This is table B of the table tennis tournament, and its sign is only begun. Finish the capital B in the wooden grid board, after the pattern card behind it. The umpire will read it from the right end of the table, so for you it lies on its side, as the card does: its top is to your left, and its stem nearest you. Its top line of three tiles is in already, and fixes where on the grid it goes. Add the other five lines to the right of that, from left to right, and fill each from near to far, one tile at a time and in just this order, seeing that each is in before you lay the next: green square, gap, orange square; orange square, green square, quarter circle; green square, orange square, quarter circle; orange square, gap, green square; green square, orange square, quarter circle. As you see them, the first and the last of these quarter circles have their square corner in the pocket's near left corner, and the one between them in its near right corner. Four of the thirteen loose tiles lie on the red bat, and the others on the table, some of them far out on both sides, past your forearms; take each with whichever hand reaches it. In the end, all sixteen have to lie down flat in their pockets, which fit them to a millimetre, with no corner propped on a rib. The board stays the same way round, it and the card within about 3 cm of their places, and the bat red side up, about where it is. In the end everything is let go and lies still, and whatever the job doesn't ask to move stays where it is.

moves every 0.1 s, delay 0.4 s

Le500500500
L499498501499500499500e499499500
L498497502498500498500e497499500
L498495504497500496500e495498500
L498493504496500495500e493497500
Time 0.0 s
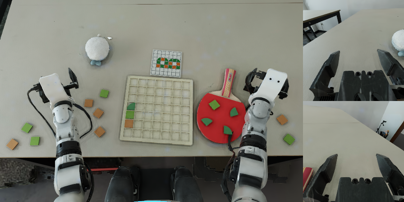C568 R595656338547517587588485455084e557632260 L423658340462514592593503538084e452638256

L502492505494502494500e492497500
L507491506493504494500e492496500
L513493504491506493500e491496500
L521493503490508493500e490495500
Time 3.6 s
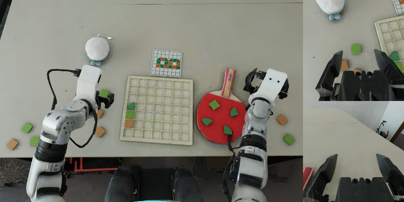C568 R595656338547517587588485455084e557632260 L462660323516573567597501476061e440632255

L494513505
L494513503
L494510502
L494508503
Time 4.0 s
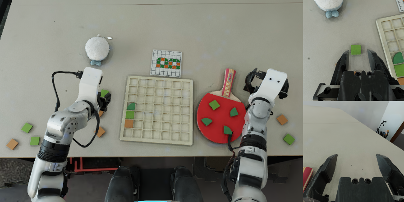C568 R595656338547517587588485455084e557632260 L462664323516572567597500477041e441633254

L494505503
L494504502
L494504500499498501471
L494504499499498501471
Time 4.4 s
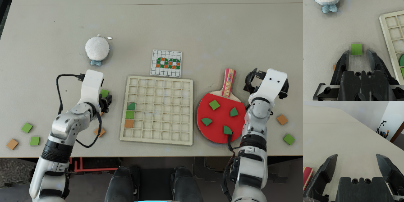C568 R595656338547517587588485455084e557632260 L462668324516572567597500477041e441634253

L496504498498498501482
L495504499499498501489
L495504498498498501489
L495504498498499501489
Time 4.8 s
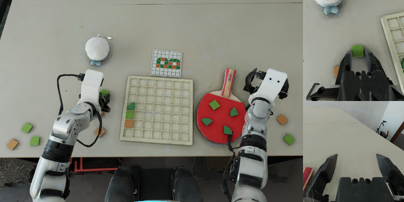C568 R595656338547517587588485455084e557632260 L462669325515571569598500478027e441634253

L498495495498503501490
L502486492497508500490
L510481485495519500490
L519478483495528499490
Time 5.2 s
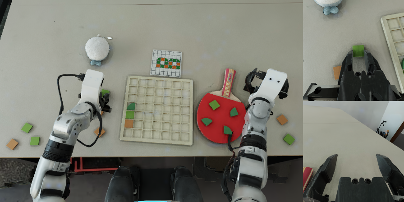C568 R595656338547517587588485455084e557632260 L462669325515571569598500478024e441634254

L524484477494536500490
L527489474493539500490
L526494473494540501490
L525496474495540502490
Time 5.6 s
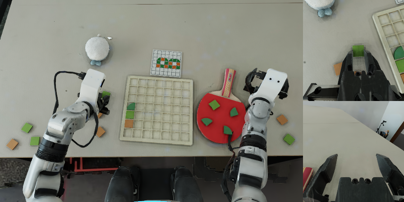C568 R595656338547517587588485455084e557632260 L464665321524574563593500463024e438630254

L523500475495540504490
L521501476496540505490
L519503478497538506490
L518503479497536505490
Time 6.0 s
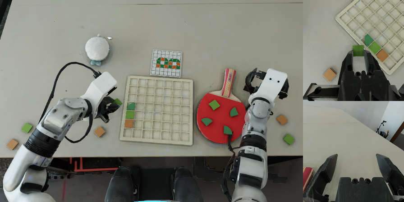C568 R595656338547517587588485455084e557632260 L475661312551578537565494424024e434621258

L514503485499528505490
L509503490500522504490
L505501496501513502490
L502499501502507501490
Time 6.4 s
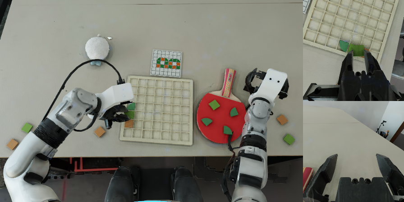C568 R595656338547517587588485455084e557632260 L483661302558581504521490403024e437617263

L500497505
L500496507
L500495508
L500495508
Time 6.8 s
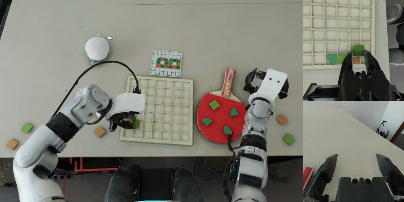C568 R595656338547517587588485455084e557632260 L487663297554583487495488401024e441616266

L500494508
L500494508
L500495508
L500495508
L500495508
L500495508
L500495508
L500495508
L500495507
L500496505
L500497503
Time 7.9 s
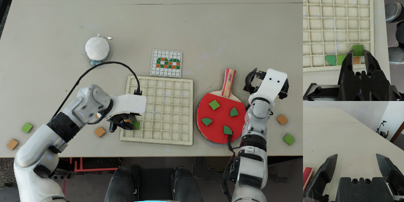C568 R595656338547517587588485455084e557632260 L487663296553584486493488401024e441616266

L500498502
L500498502
L500499502
L500499502
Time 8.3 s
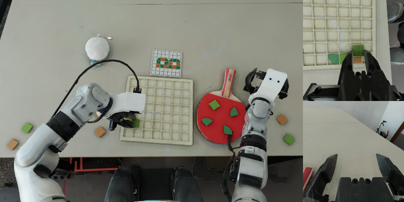C568 R595656338547517587588485455084e557632260 L487663298553584488494489401024e441616267

L500499501
L500498501
L500498501
L500498501
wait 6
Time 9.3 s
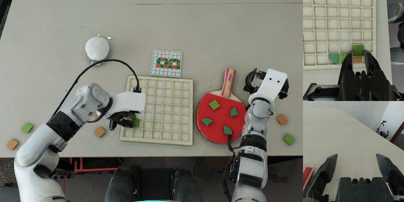C568 R595656338547517587588485455084e557632260 L487662298553584488494489401024e441616267

L502504500
L504507499
L504509499
L501510498
L500512498
L500513498
L500510498
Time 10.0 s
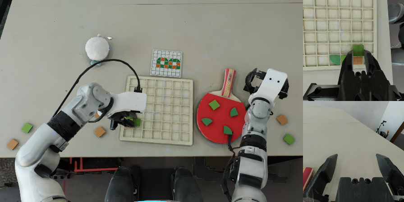C568 R595656338547517587588485455084e557632260 L488663298554584489494490401024e442616267

L499505497
L499504497
L500504497
L500504497
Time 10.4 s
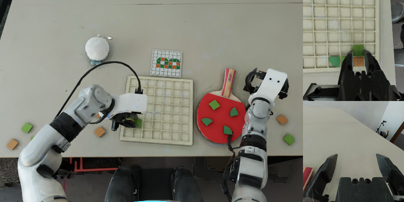C568 R595656338547517587588485455084e557632260 L488665299554584489495491401024e442618267

L499504497
L500504497
L500504497
L500504497
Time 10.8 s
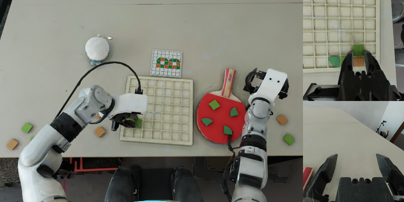C568 R595656338547517587588485455084e557632260 L488665299554584489495491401024e442618267

L500504497
L500504497
L500503498
L500502498
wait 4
L502501501
L505500503499501500490
L505500503
L503500503
L501500502
L501500502
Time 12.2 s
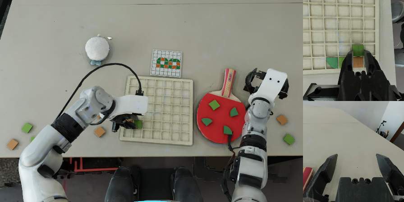C568 R595656338547517587588485455084e557632260 L489666298554584488494490401024e443618267

L501500502501500500514
L501500501501500500510
L501500501501500500506
hold
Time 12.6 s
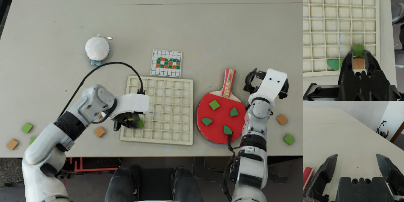C568 R595656338547517587588485455084e557632260 L490666298554583487494488401024e444618268

hold
hold
hold
hold
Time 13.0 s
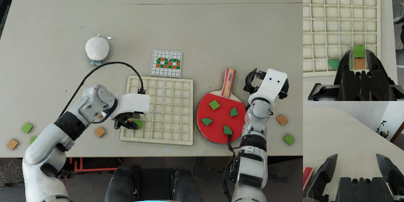C568 R595656338547517587588485455084e557632260 L490666299554583488494489401033e444618267

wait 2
L494492499500495499500
L488485498501490498500
L476482496503479495514
L470482493504471491514
L462485491506465490508
L462485493508463489500
L462487495510463491500
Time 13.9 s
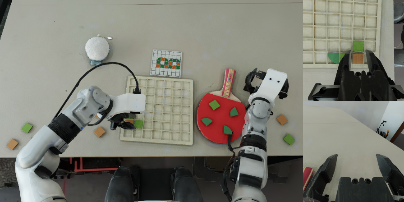C568 R595656338547517587588485455084e557632260 L486665298554584494502491400035e439617264

L464488498511464492500
L472488502511472493500
L478489505510478495500
L487490507508486496500
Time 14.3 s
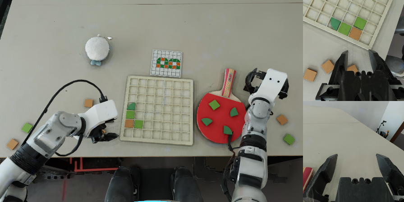C568 R595656338547517587588485455084e557632260 L471664293556580521543494410046e426617247

L491494504505491498500
L496496503503496499500
L497498501
L498499500
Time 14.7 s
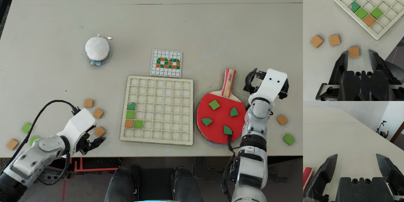C568 R595656338547517587588485455084e557632260 L461663291549574546570498428046e421614233

L498499499
L498499499
hold
hold
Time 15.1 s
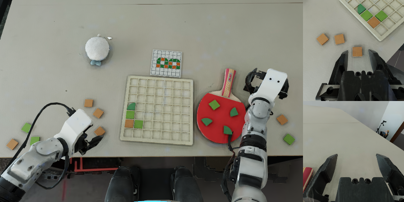C568 R595656338547517587588485455084e557632260 L460662292547572551573500432046e421613231

hold
hold
hold
hold
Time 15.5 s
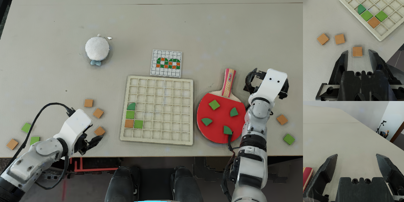C568 R595656338547517587588485455084e557632260 L460662292547572551573500432046e421613231

L500504500500500500493
L499507500500501500493
L499512500500501500495
L497516500
L498516500
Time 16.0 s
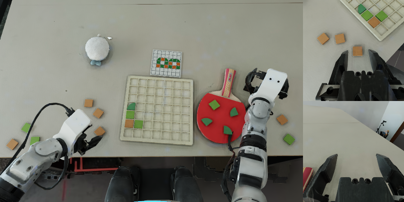C568 R595656338547517587588485455084e557632260 L460662291547572551573500432045e421613231

L498515500500502501500
L499512500
L499510500
L500507500
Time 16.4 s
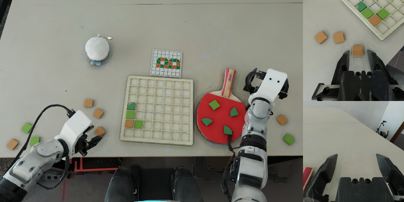C568 R595656338547517587588485455084e557632260 L460665292548571551573499432039e422615231

L500505500
L500504499500500501472
L500504499499500501472
L500504498499500501484
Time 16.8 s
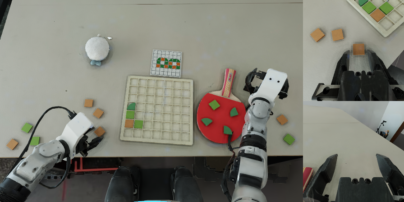C568 R595656338547517587588485455084e557632260 L459669292549571551573499431039e422617231

L501504498499501501489
L501504498499501501489
L501504497499501501489
L504495500499498502490
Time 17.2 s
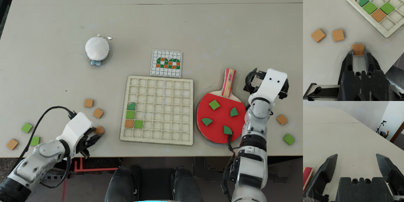C568 R595656338547517587588485455084e557632260 L459669292548571551573500431024e422618231

L507487502498496502490
L522480510497488504490
L534477519497481506490
L547486520493475508490
L550497518489471510490
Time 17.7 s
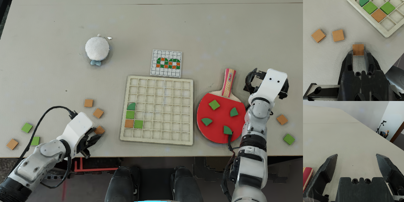C568 R595656338547517587588485455084e557632260 L460668292547572552573501432024e423618233

L549507516487472510490
L543513515486473511490
L531516513489478510490
L524514512492482508490
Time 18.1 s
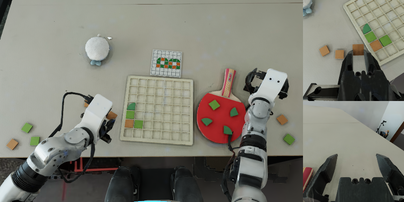C568 R595656338547517587588485455084e557632260 L473659303529573561588504453024e430625245

L513511508496489506490
L509506506499494504490
L504502504501498503490
L505498503
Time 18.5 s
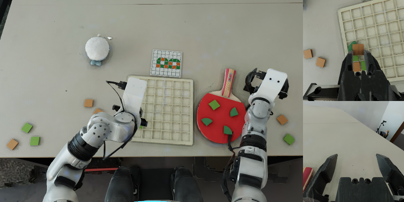C568 R595656338547517587588485455084e557632260 L489661309505583556598507481024e451633261

L505496502502502502490
L505496502502502502490e507501501
L506496502502502501490
L505496502502502501490
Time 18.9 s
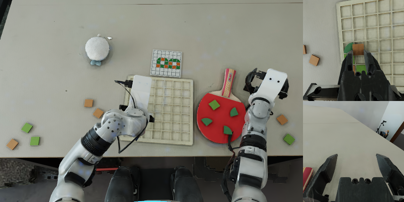C568 R595656338547517587588485455084e557632260 L491665311497585552599509490024e456633263

L503497502502502501490
L504498501502502501490
L504498501502502501490
L504497501502502501490
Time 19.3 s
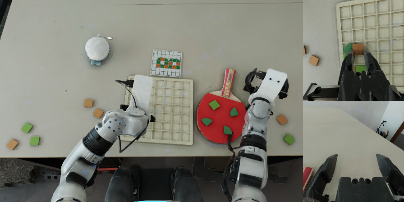C568 R595656338547517587588485455084e557632260 L491664311497585552599510490024e457634263

L505497501502502501490
L505497501502502501490
L505497501502502501490
L505500501
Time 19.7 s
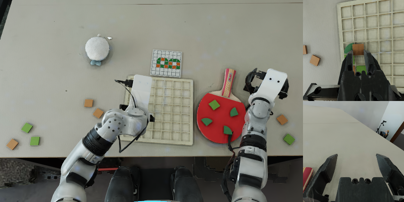C568 R595656338547517587588485455084e557632260 L491664311496585552599510491024e457634263

L505504501502500501490
L504507501
L503509500
L504505500
L503502500
L503501499
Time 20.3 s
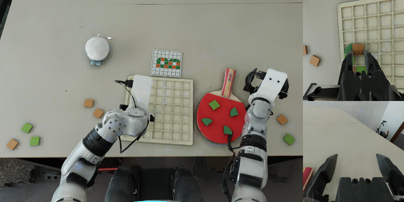C568 R595656338547517587588485455084e557632260 L491665312495585553599511492024e457634263

L503501499
L503501499
L503501499
L503501499
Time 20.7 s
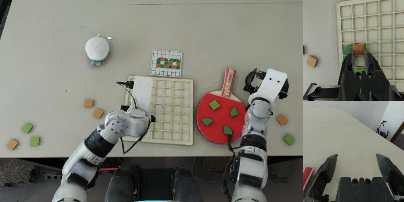C568 R595656338547517587588485455084e557632260 L491666312495584554599511492024e458635262

L503501499
L502501499
hold
hold
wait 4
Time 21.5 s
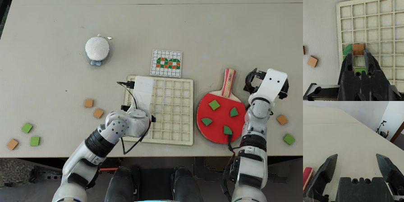C568 R595656338547517587588485455084e557632260 L491666312494584554599512492024e458634263

L502499500499502500490
L502497500
L503497500
L503497500
L502500500
L502502500
L502501500
L502501500
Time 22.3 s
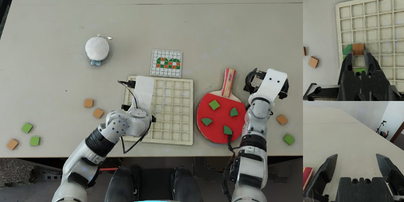C568 R595656338547517587588485455084e557632260 L491666312494584554599513490024e458634263

hold
Le503504497
Le503504497
hold
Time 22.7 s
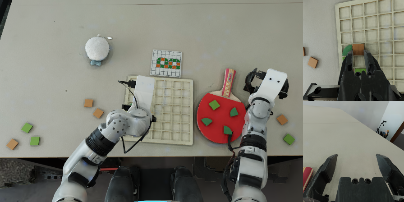C568 R595656338547517587588485455084e557632260 L491666312494584554599513490024e459634263

hold
hold
hold
hold
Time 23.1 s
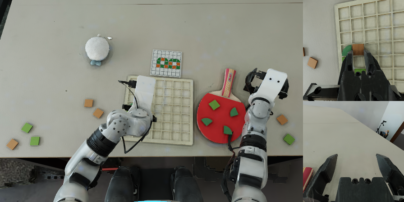C568 R595656338547517587588485455084e557632260 L492666312495584554599513490024e459635263

hold
L502501501
L503501502500501499490
L504501502
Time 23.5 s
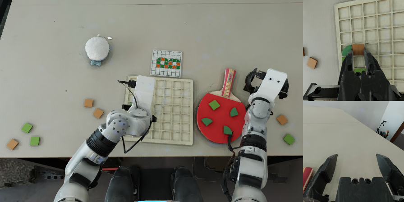C568 R595656338547517587588485455084e557632260 L492666312495584554599512490024e459635263

L503501502
L502501501
hold
L501500500500500500514
L501500500500500500510
L501500500500500500506
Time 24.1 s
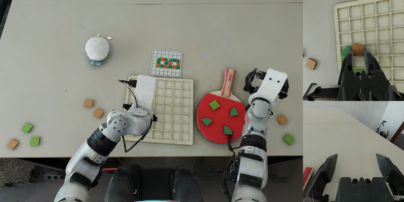C568 R595656338547517587588485455084e557632260 L492666313496584554599511490024e460635263

L503500500
L503500500
L502500500
L503500500
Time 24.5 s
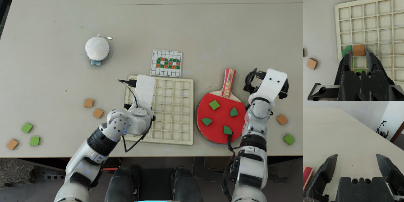C568 R595656338547517587588485455084e557632260 L492666313495584554599512490032e460634263

L503500500
L502500500
L503500500
L503500500
L502500500
L503500500
L503500500
L502500500
L502500500
L503500500
L503500500
L502500500
L497494499502505498500
L493487499503508497500
L479483497506516495515
L467479498509521493515
L452481497511525491508
L451482497512526490500
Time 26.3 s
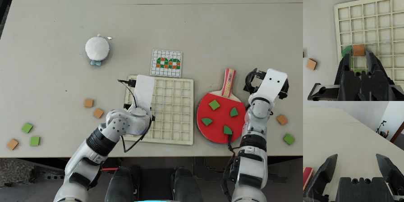C568 R595656338547517587588485455084e557632260 L492666312497584554599511487032e457634262

L448486499511521492500
L453486502511517492500
L463488505510511494500
L468490508509507496500
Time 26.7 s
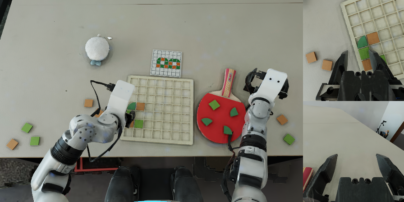C568 R595656338547517587588485455084e557632260 L478664308519581556593503464046e441631255

L480491509507503498500
L483491509506500501500
L490492508505499501500
L491492508504499502500
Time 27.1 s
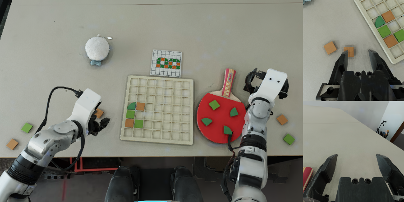C568 R595656338547517587588485455084e557632260 L462665305536575555585497447046e426622243

L493491508504499502500
L493491508504498502500
L493492508504498502500
L494492508504498502500
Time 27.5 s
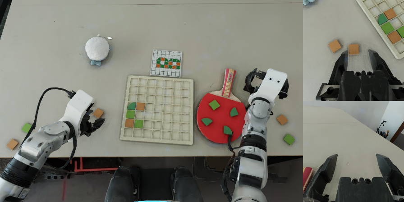C568 R595656338547517587588485455084e557632260 L459665305539573555584497445046e425621241

L494492507504499501500
L494492507504499501500
L494491508504499502500
L493492508504498502500
L493492507503498502500
L493492507504498502500
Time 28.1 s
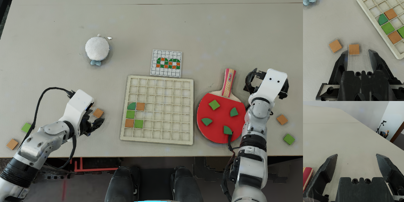C568 R595656338547517587588485455084e557632260 L459664305540573556583497445046e425621241

L493492507503498502500
L494492507504498502500
L494491507504499501500
L495491508504499501500
L495491508504499501500
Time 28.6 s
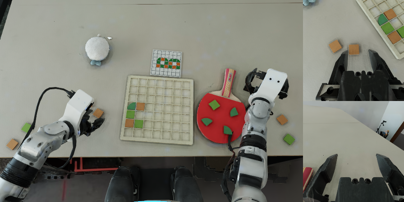C568 R595656338547517587588485455084e557632260 L459665305540573555583497445046e425621241

L494492508504498502500
L494492507504498502500
L494492507504498502500
L495491507503499501500
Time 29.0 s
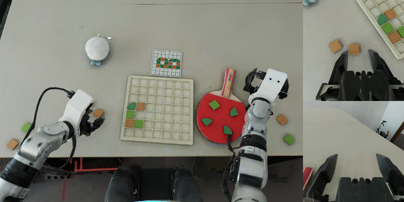C568 R595656338547517587588485455084e557632260 L459664305540573556583497445046e425621241

L495492507503499501500
L494495508503499501500
L493499508504498502500
L493503510504498502500
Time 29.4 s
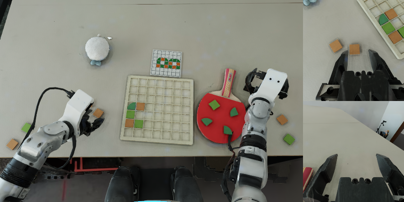C568 R595656338547517587588485455084e557632260 L459664305539573556584497445046e425621241

L493505510504498502500
L492506509503498502500
L493504509504499502500
L494502508504499501500
